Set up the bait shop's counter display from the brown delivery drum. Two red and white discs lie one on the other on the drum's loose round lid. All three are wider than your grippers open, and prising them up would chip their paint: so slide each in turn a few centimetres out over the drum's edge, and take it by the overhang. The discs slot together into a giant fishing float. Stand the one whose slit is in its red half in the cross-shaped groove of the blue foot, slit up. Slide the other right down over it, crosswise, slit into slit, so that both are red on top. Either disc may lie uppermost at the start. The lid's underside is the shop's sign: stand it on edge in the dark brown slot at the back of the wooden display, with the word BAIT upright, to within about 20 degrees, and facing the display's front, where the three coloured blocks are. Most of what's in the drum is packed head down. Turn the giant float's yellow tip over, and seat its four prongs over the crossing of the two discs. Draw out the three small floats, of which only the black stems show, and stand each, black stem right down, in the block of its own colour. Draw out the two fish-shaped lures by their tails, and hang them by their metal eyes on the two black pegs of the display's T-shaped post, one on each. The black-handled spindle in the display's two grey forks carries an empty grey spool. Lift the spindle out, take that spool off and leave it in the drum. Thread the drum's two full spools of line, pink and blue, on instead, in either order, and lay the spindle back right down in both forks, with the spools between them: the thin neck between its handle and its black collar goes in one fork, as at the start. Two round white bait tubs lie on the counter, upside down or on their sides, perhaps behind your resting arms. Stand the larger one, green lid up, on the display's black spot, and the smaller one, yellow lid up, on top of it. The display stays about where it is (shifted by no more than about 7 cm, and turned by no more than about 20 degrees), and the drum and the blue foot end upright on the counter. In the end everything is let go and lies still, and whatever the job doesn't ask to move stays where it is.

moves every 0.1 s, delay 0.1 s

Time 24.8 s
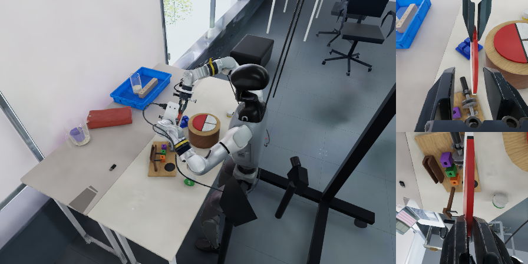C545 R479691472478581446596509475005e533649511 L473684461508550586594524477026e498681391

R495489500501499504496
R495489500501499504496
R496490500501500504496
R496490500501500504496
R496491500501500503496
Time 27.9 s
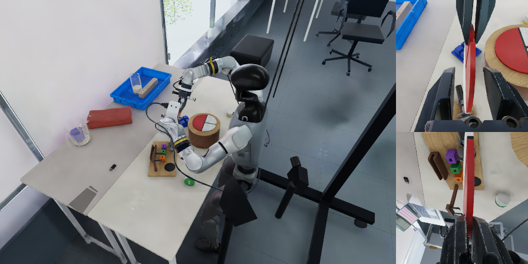C545 R478688472476581446596513476005e533648511 L475689470510550586595519478026e496684396

L501506508
L500506506
L500505504
L500503501
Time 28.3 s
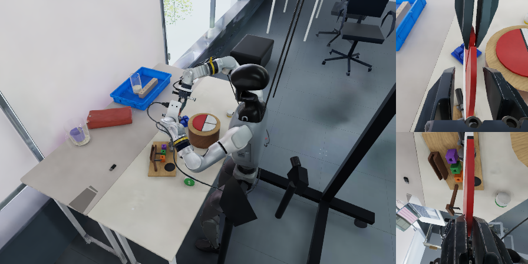C545 R478688472476581446596513476005e533648511 L475690472510550586595519477026e495684397

L500502500
hold
hold
hold
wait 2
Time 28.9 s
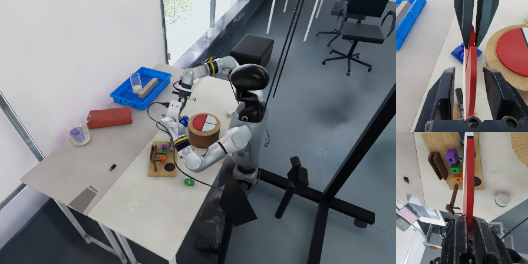C545 R478688472476581446596513476005e533648511 L475690472510550586595520477026e495685397

hold
hold
L500500500500500500474
L500500500500500500474
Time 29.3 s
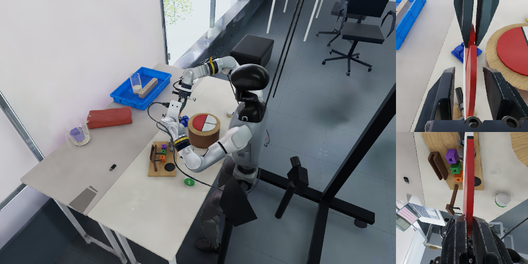C545 R478688472476581446596513476005e533648511 L475691472510551586595520477009e495685397

L500500500500500500487
L499500500500500500495
L499500500500500500495
L499500500500500500495
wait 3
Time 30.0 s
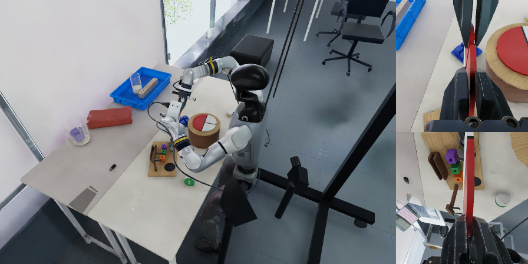C545 R478688472476581446596513476005e533648511 L475691472510551586595520477005e495684397

hold
R500500500500500500522
R500500500500500500522
R500500500500500500516
hold
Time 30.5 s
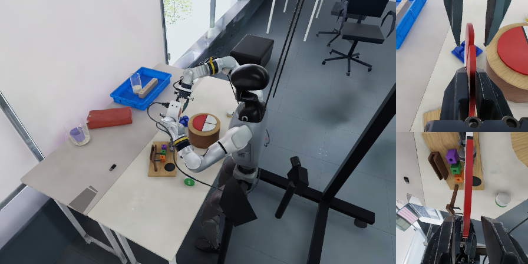C545 R478688472476581446596513476025e533648511 L475691472510551585595520477005e495684397

hold
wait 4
R503493504
R505486509
R508477516499501499500
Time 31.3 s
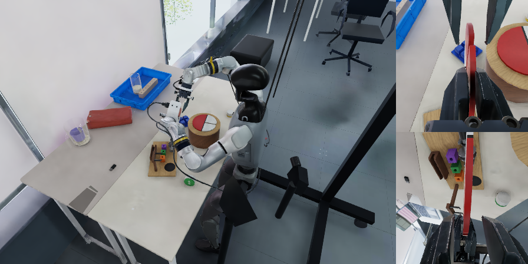C545 R479684473476581446596513477025e535646511 L475691472510551585595520477005e495685397

R510472520497501498500
R506474518490502496500e508492500 L502499504504499499496
R501478513483503494500e501497499 L503499508507499497496
R497483509478504491500 L504498510510498496496
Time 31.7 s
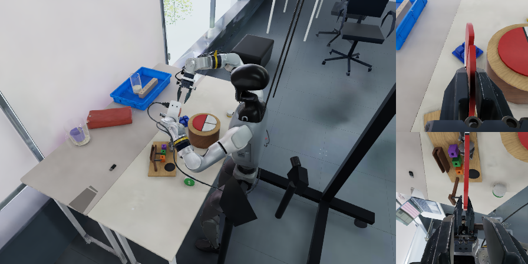C545 R480676478477576440596508474025e537645512 L475691473509548587596520479005e496686397

R496484508477505491500 L504497510510497495496
R495484508478507490500 L503497511510496495496
R495482508478509490500 L503498511509496495496
R495482508479510490500 L502499511508495494496
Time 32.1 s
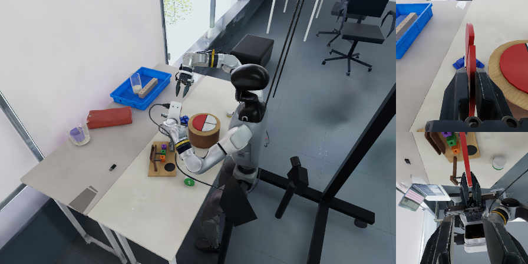C545 R478668482479560423593489466025e534647511 L476690478507536593598516486005e497691399

R495482509479511489500 L501499511508494494496
R495484509480512489500 L501500512507494494496
R494485510481513488500 L501501512506493494496
R495487512482514487500 L501502512505493494496
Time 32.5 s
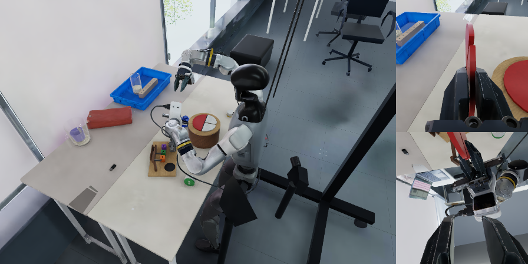C545 R475663485475546415587472459025e532649510 L475690482502529596599512495005e498695401

R495488512482514487500 L501502512504492493496
R496490513483515487500 L500503512503492493496
R496491513483515486500 L500504512502492493496
R496493513484514486500 L500506512501491494496
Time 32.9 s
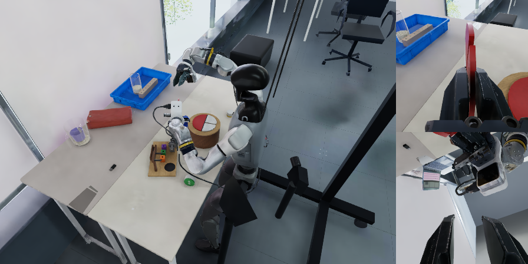C545 R473658489465534413574453452026e530649509 L474690486493525597600505506005e499699405

R496495513484514486500 L500506512501491494496
R497497513485514485500 L501506513499491494496
R497497513485514485500 L501507513498491494496
R498499513485514485500 L502508514497492494496
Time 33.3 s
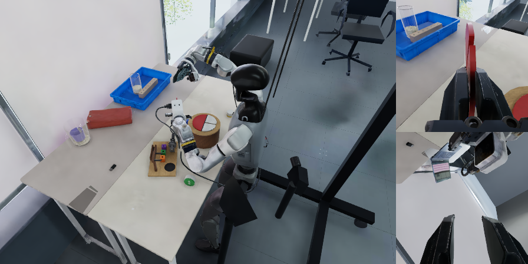C545 R471656495452525416554433449026e529650509 L473692491482526595598498520005e500702410

R498501513485515485500 L503506514497492495496
R499503513485515485500 L504506515496492496496
R500504512485515485500 L505507515495492496496
R502506512486515485500 L506507516493493497496
